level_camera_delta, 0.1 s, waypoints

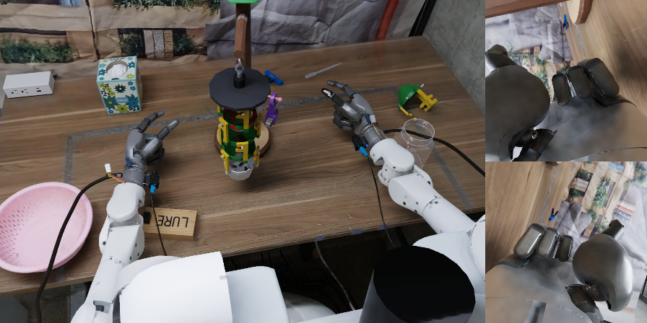R 227 826 898, -94 -2 35, -29 -52 -81, 94, tips -94 -97 229, -97 -214 230, -35 -137 137, -14 -139 133, 0 -145 126. L -182 830 786, 85 -4 53, -43 52 74, 99, tips -95 103 213, -100 222 213, -43 145 119, -22 148 118, -5 154 112. Camera 968, 0 78 62, 100 0 0

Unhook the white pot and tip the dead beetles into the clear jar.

R494500490500500500490t501497501i502503501 L506497489500500500484t502505502i502495502
